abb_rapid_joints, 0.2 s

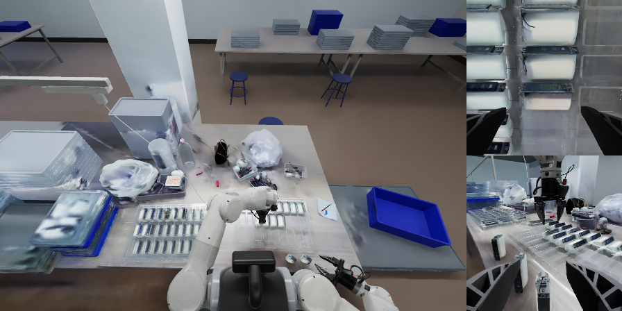R joints 17 37 -60 -80 74 -46 82, 147 -389 124, 60 78 -16, 79 -61 -3, 50. L joints 165 110 -127 -63 -90 41 -34, 408 -107 85, 0 0 -100, -100 3 0, 79. Camera -46 59 1202, 64 0 -76, 1 -100 0
T_ROB_R: MoveAbsJ [17.3,37.2,-59.8,-79.9,73.7,-46.1,81.8], vmax, fine, tool0;
T_ROB_R: g_MoveTo 50.1;
T_ROB_L: MoveAbsJ [164.9,109.9,-127.1,-63.1,-90.1,40.6,-34.4], vmax, fine, tool0;
T_ROB_L: g_MoveTo 79.5;

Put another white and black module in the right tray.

T_ROB_R: g_MoveTo 50.3;
T_ROB_L: MoveAbsJ [163.1,107.5,-126.5,-65.6,-88.9,40.0,-34.5], vmax, fine, tool0;
T_ROB_L: g_MoveTo 79.6;
